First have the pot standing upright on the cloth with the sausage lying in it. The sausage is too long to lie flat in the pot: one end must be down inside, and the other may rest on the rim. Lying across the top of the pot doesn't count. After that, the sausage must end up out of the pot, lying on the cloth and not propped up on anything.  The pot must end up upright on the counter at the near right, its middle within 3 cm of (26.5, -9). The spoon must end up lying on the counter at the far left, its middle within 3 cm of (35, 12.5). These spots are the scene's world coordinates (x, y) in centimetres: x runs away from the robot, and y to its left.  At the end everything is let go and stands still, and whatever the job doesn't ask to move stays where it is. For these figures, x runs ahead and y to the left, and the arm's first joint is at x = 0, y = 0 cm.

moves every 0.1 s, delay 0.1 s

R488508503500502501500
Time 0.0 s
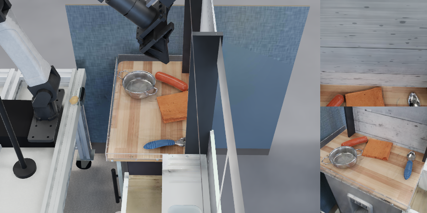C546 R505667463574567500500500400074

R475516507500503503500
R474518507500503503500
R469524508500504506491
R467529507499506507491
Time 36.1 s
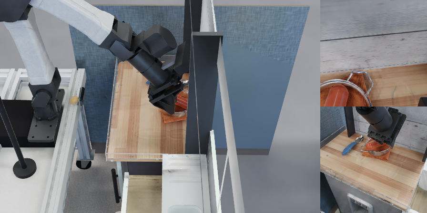C546 R510710456565575490486499401040

R510522499
R504520500
R500520500
R497517501500500500484
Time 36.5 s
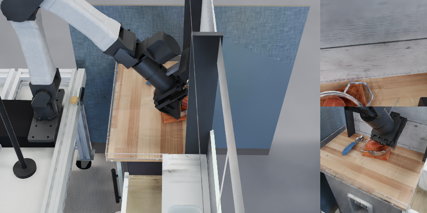C546 R514714456567573490486499401040

R495515501500500501484
R494514501500500501471
R495512501500500501485
R496512501500500501487
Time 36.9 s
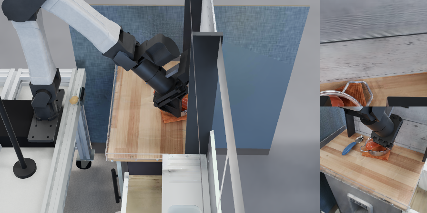C546 R514715456568573490487500401009

R495512501
R495511501
R494511501
R491503500500500503496
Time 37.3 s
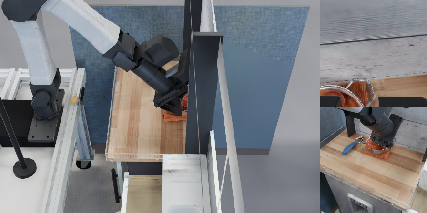C546 R514715456569571491487500401005

R488495499500500504496
R486484495500500504496
R484474490500500504496
R490474491
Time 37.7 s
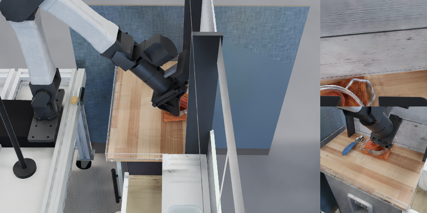C546 R512715455567573490486499401005

R498478495
R502485500
R502488502
R504487501
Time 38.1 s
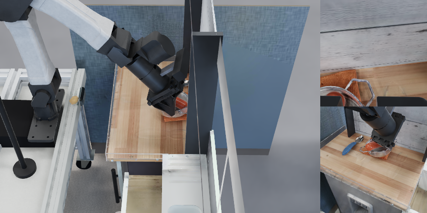C546 R509712453565575489486498401004

R505486501501499497496
R506486501501499496496
R506488500500499496496
R504493500
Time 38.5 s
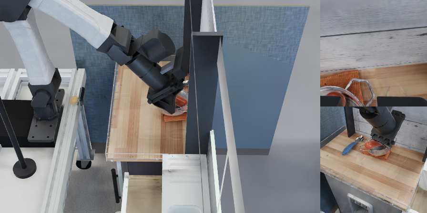C546 R510710453566574491487499401004

R502498499
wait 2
R503507502
R505514505
R507518507
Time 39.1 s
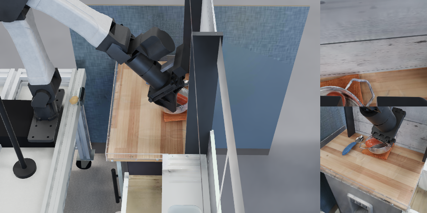C546 R510709453567573491487499401004

R506522507
R504521507
R501519506
R500516504
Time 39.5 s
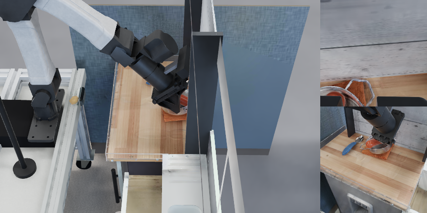C546 R513712455568573492489499401004

R498514503
R497513503500502502522
R496513502500502502522
R495514502500502503520
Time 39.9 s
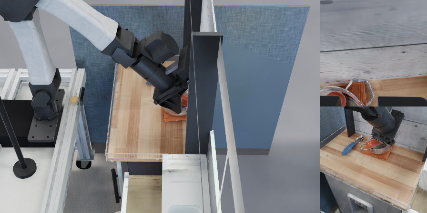C546 R514712455569572492488500401016

R495514502500502503500
R494514501500502504500
R494510500500501503500
R497505499
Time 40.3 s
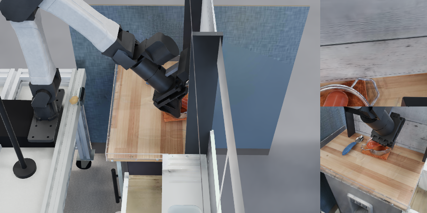C546 R513715456568573491487500401026

hold
R500503500
R500507500
R500510500
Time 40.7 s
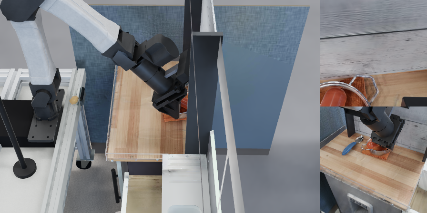C546 R513716455568573491487500401026

R499513500
R498511500500500501494
R498507500500500501494
R499503500
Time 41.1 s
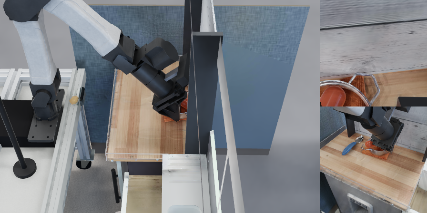C546 R513718455568573490486500401017

R498503501
R498503501
R497503501
R497503501
R498503501500499501480
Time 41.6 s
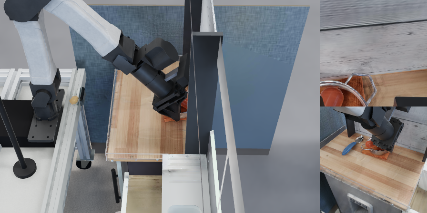C546 R513718455568573490486500401020

R498503501500499501480
R496503500500499502492
R494505499499499503493
R494505500499499503493
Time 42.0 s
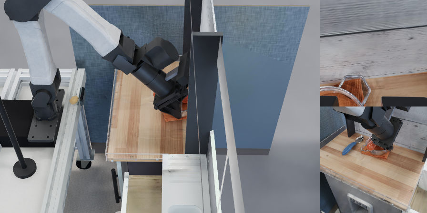C546 R514717456569572491486501401008

R494505500499499503493
R493495499499499503493
R492484497499499503493
R488475494499499503493
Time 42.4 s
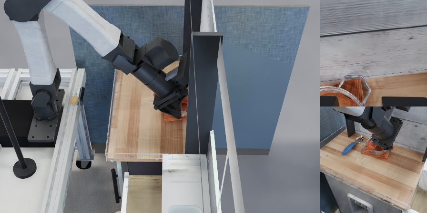C546 R514717456569572491486501401008

R488465490
R496467491
R503473493500500497495
R510477497501500495495
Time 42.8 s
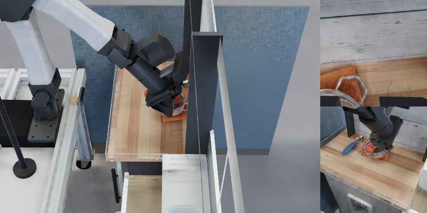C546 R507715454563577490487498401006

R514477499501500493495
R518474498501501491495
R520473498501501490495
R518476498501501490495
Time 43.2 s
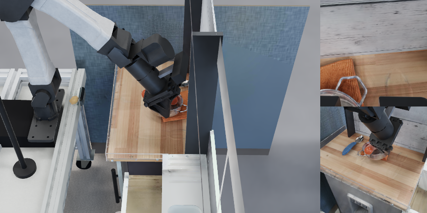C546 R506714454561579490488497401006

R512482499501501492495
R507491500501500495495
R505496501
R503499500
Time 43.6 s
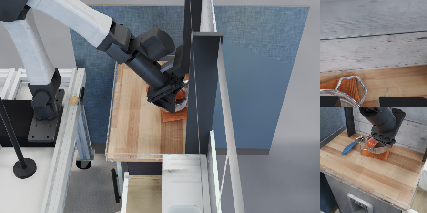C546 R509709453566575491487498401006

R503499500
hold
hold
hold
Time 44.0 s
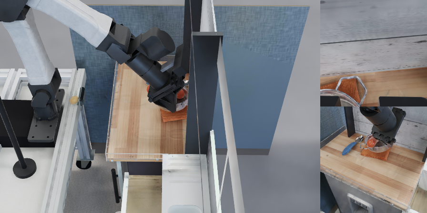C546 R510709453567574491488499401006

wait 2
R489502490
R478503480
R467504472
R460508471
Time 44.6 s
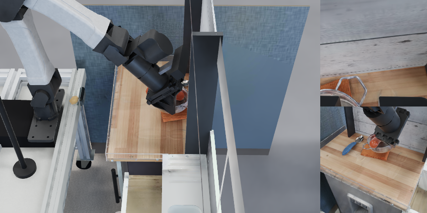C546 R508707449568572490484501401006

R461511477499496503495
R461513479500495504495
R460514480500494505495
R460515482500494505495
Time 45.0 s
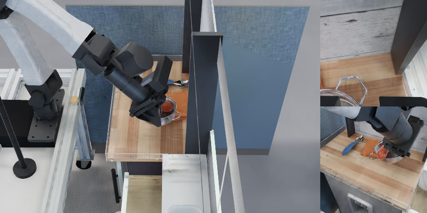C546 R499707437570570487481500402006

R463521483501493506495
R467528484501493506495
R476532491502493506495
R484535499502493505495
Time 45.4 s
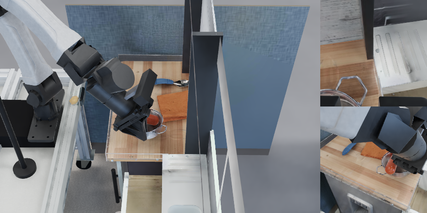C546 R490709427569571485481499402006

R491531506502493504495
R494524508501494502495
R493517507500496501495
R492514506500497501495
